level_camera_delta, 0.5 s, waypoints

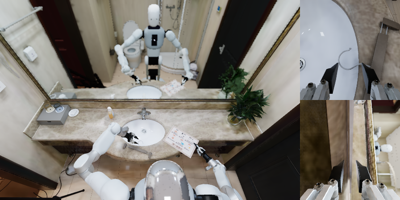R 446 1301 589, -56 0 83, 0 -100 0, 23. L -110 1248 595, 63 78 -2, -3 0 -100, 46. Camera 1302, 0 74 67, 100 -1 0

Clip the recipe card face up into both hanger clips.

R504499505500500500477 L500500500500500500501
